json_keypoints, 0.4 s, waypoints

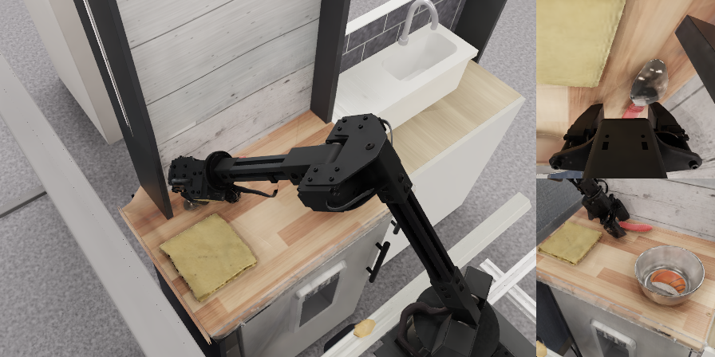R 391 94 19, 25 -44 -86, 94 34 9, 50. Camera -24 306 707, 45 -34 -83, -60 -80 0
{"arm": {"points": [361.1, 147.2, 122.6, 357.9, 82.4, 15.7, 423.6, 106.3, 22.3]}}

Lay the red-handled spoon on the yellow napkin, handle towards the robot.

{"arm": {"points": [379.7, 95.7, 131.3, 352.3, 85.2, 9.7, 422.5, 90.7, 13.9]}}
